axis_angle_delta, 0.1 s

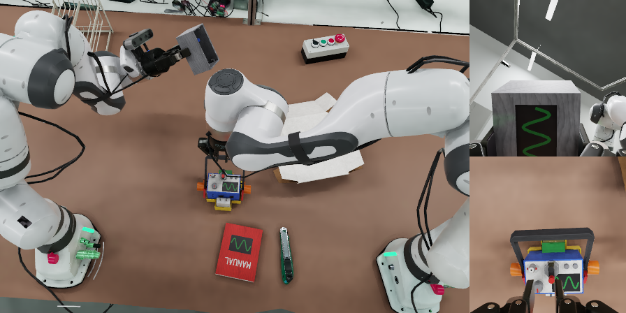R 221 63 211, 0 5 -100, -2 -100 -5, 24. L 484 164 369, 2 -87 50, -87 23 44, 73. Camera -200 1 1110, 43 3 -90, 8 -100 1

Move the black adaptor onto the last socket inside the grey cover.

right position: -0.6 0.0 -1.3; rotation: -0.91 -0.03 0.41 1.2; gripper: 2.4
left position: 0.0 0.0 0.0; gripper: 3.3
